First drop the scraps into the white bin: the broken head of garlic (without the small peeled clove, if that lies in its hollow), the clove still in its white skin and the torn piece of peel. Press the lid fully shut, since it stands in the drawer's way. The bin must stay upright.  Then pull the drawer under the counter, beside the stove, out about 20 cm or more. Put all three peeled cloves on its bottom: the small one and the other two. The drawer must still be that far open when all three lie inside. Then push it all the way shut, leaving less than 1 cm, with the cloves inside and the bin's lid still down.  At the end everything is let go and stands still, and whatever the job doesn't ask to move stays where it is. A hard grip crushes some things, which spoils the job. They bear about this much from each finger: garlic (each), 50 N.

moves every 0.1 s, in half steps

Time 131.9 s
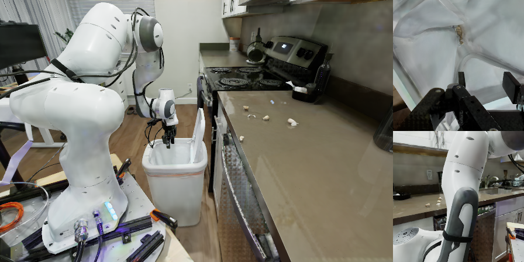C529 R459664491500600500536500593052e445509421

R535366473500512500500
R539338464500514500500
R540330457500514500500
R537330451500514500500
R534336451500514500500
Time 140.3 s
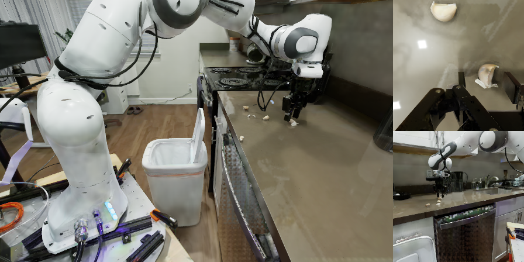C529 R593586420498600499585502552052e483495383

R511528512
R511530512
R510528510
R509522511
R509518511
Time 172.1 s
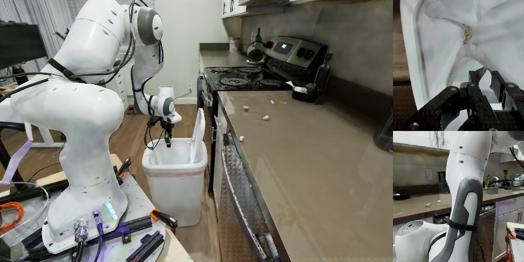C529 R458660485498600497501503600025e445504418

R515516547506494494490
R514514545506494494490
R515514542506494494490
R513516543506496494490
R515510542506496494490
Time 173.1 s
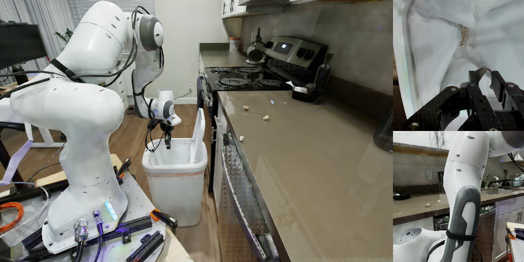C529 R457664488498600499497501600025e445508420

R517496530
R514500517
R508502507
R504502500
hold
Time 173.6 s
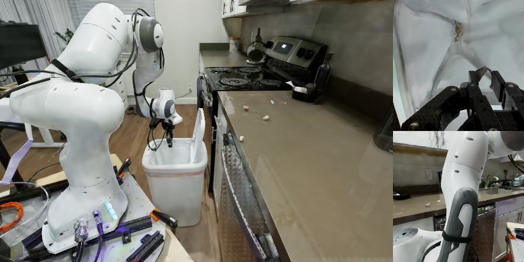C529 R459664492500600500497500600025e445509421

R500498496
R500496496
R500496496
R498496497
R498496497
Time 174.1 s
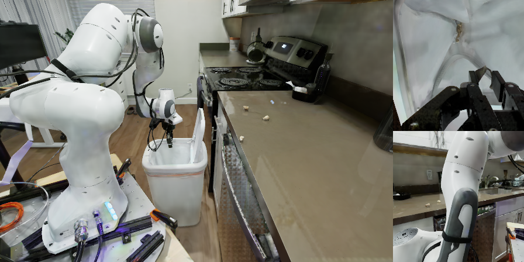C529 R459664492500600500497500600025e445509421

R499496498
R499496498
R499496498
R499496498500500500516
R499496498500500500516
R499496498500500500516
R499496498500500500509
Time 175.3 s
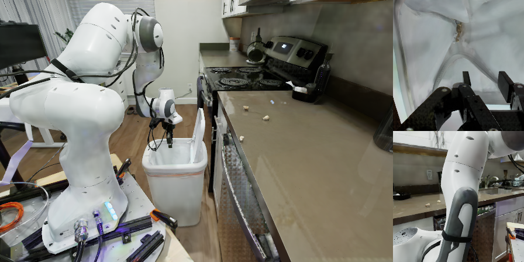C529 R459664492500600500497500600041e445509421

hold
hold
R518454499
R538410502
R555370503
R567346501
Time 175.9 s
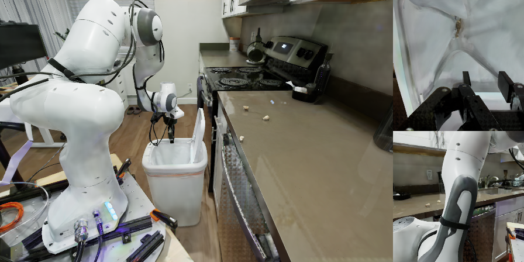C529 R464653493501600500499500600041e445502417

R571338496
R568340494
R562346492502494503500
R559352494502494503500
R558356497500494504500
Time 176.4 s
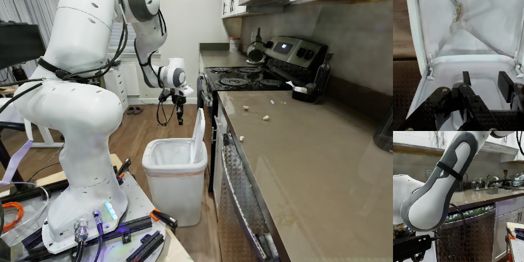C529 R477626493503600499499501600041e446488406

R557360500501494506500
R570372506501494506500
R586386513504494507500
R595422517504496507500
R599456520504496507500
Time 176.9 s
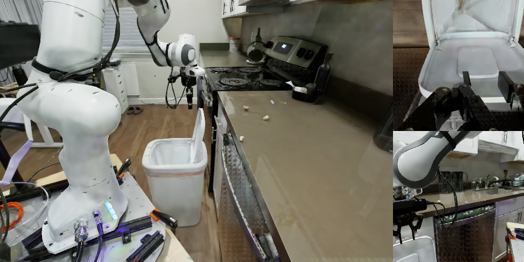C529 R493600491503600499500501600041e448479395

R591482522502494508500
R590504525502494508500
R593516530504494507500
R586524534503494505500
R583544533503494505500
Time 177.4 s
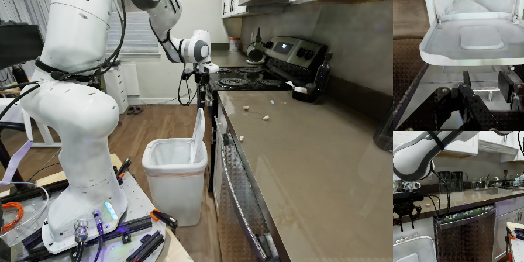C529 R509598490503600498500502600041e453482397

R580560535504492507500
R557554535504492507500
R539566533504494507500
R525574532506494506500
R513584532505494504500
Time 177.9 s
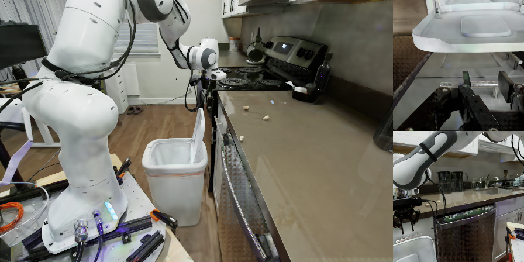C529 R516607490501600496500504600041e458489401

R512590533506494503500
R509594532508494502500
R505594534508494502500
R481570531508494502500
R456546532508494502500
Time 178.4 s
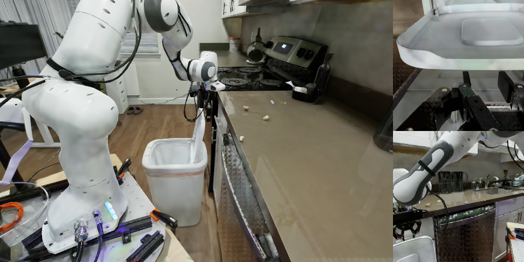C529 R515621491501600496499504600041e460494405

R430522531508494502491
R411508525508498502491
R428502518508500502494
R423500510508500502500
R420500504508500502500
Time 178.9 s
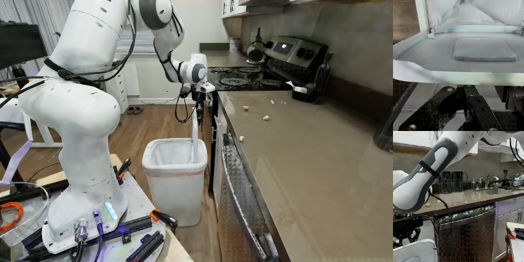C529 R501622493501600496496504600032e455492406

R419502503508502502500
R410510503508502502500
R403516504508502502500
R401522504508500502500
R427518505507500501500
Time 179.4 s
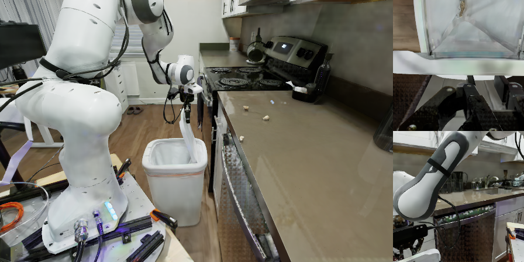C529 R487624493501600497496503600032e450489406

R429522504507494501500
R430528506507488501500
R421536506507484501500
R435532507505486501500
R435538507505478501500
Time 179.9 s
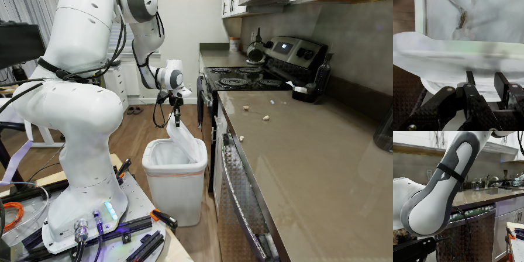C529 R472629492500600497490503599032e445488406

R437546511507472501500
R433556511507466501500
R431570512507460501500
R432580514505456501500
R438584517505456501500
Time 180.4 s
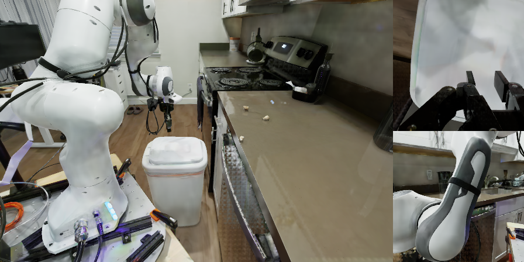C529 R457637490500600497471503596032e442490409

R444590518505456501500
R447594521507456501500
R450594522508458502500
R453598522506458503500
R458600524506458503500
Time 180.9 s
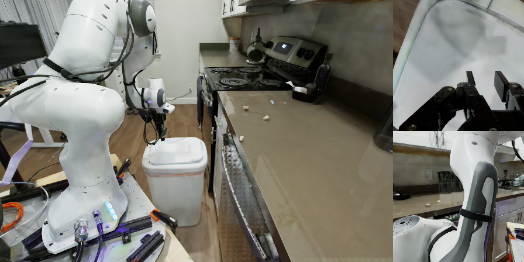C529 R447652488501600497449503586032e441498416

R466596529506460503500
R475580533506468503500
R484574532506476503500
R491564533508482502500
R494560533508484502500
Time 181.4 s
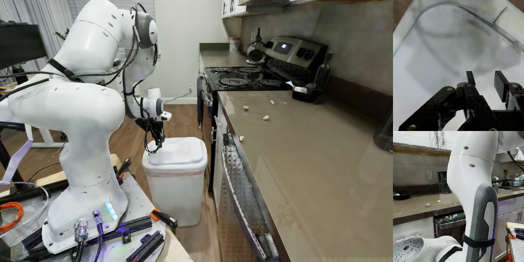C529 R442663488501600497437503578032e440506421

R494554531507486501500
R498546529505490501500
R501540530505492501500
R505538529507492501500
R504538528507494501500
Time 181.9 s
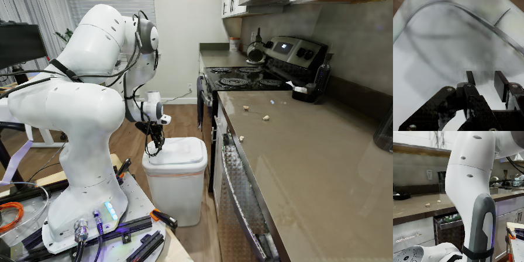C529 R441668489500600497435503576032e440510422

R506540527507494501500
R505540525507494501500
R506536527507494501500
R506530527507494501500
R506524527507494501500
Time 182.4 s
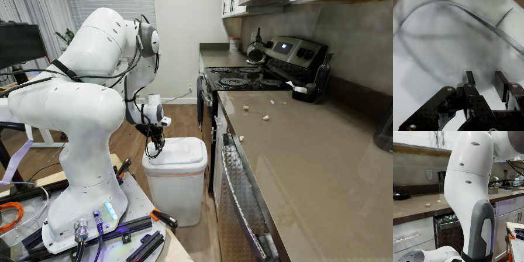C529 R441671489500600497435502576032e441513424

R505520525507494501500
R507520524506494499500
R505520518504494500500
R503518514
R502518508
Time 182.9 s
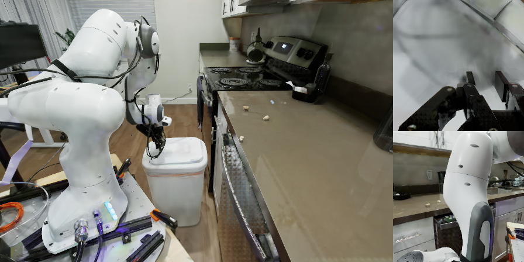C529 R442671491500600499433501574032e440514424

R500518504
R500518504
R500518504
R500516504
R500516504
R500516504
R500516504
R500516504
R500516504
R500516504
R509476504499490489500
R518436504495480480500
R547410498493470467500
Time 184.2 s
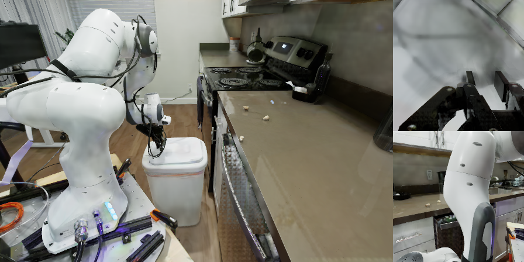C529 R443670493505600500428504569032e438513424

R573386491490466462500
R600378478486466460500
R616380466484466461500
R627388456483466462500
R628394450484468463500
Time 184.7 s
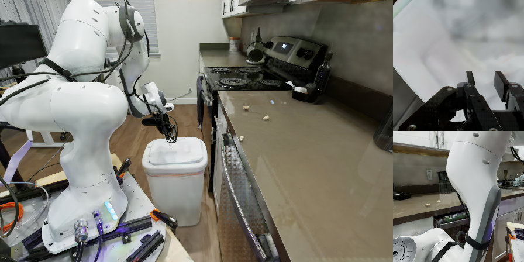C529 R463653495531595500418527550032e429504421

R625398449484468463500
R621400450484468463500
R616400450484466463500
R615400451484466463500
R614400454485468465500
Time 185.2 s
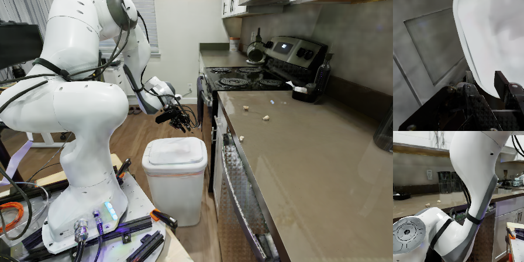C529 R488637492554584504419551527032e426498417

R613402456485468465500
R612406459487466466500
R611410460488466467500
R611412460489468469500
R611416460491470468500
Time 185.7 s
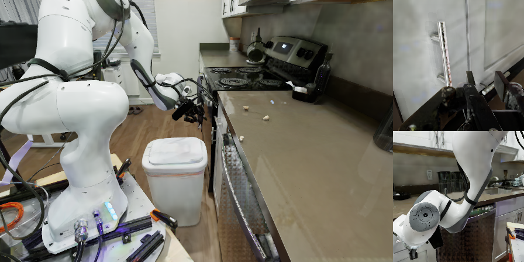C529 R513620490572568513431572502032e424495415

R572444466495482480500
R534474471500492491500
R503498477
R494506481
R494506481504506502500
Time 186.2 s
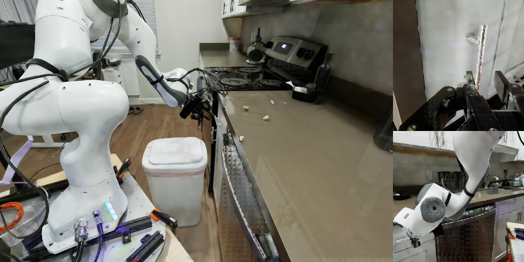C529 R520615488575563518437577495032e422495415

R497504479504506502500
R498502480504506502500
R500498484
R498496492
R496494498
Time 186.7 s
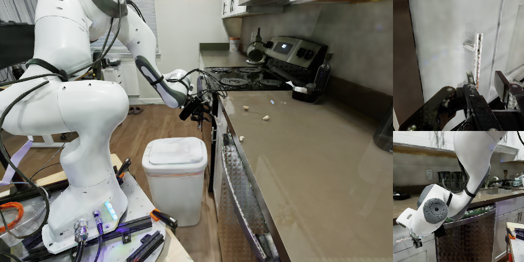C529 R520616486576563517436577498032e422495415

R496494500
R496494500
R497496499
hold
hold
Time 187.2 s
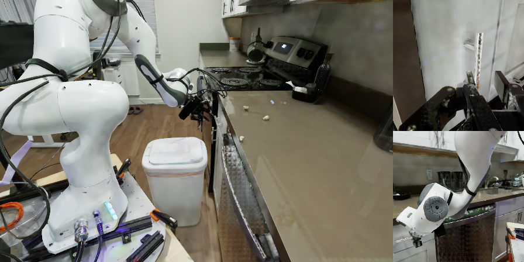C529 R519615486575564517436576498032e422494414

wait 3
R516514504
R529522506
R537530509
R536530511
R536530519
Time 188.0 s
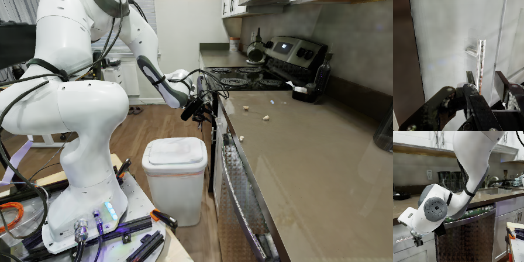C529 R522616484575564516436576498032e424495415

R533530522
R530528524
R529528523
R528528521
R528528521
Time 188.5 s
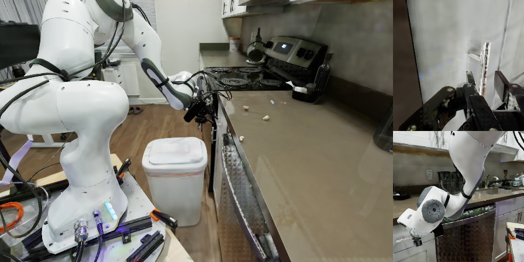C529 R525618485575564516436577497032e426498417

R528528521
R524526521
R518522520
R513520518
R510518517
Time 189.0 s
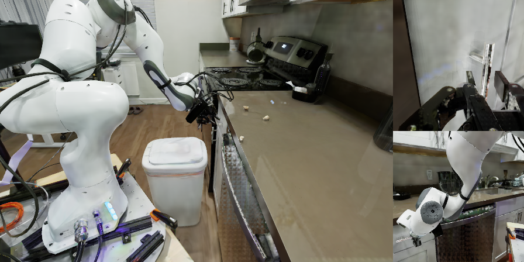C529 R528620486575564516436577497032e427500418

R509516516
R511516515
R510516513
R508512509500500500468
R504506507500500500469
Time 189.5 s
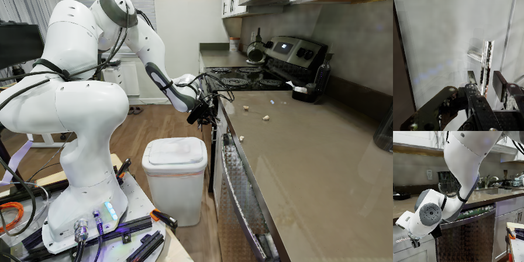C529 R529622488575564517436576497023e428502420

R502502503500500500472
R500498500500500500482
R496492498500500500488
R496492498500500500488
R496492498500500500488
R496492498
R496492498
R496492498
R496492498
R496492498
R496492498
R496492498
R495492496
R495492496
R495492496
R495492496
R495492496
R496492498
R496492498
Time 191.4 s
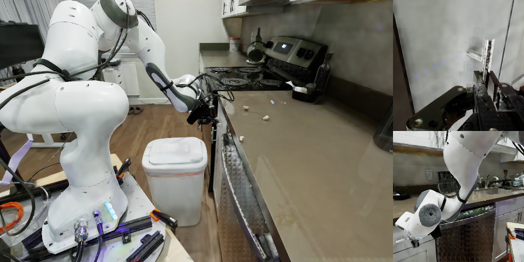C529 R529622488575564517436576497012e428502420

R498492497
R501492497
R505492497
R507492496
R508492498
R508492498
R479492496
R449492495
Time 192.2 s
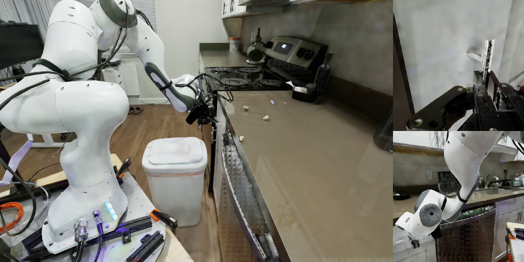C529 R527622488575564517435576497012e427501419

R425492494
R404492493
R395492493
R397492492
R397492492
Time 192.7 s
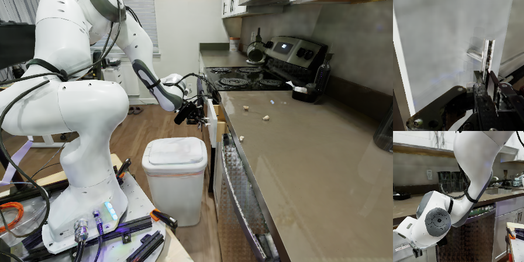C529 R510622488574565518435576496012e419497416

R399492493
R405492492
R405492492499506498490
R404492493498506497490
R407492491498506497490
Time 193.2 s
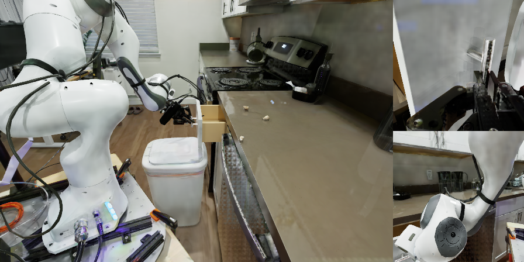C529 R493622487574565519435576496012e413492411

R405492490498506497490
R403492491498506497490
R405492492498506497490
R412492490498506497490
R422492492498506497490
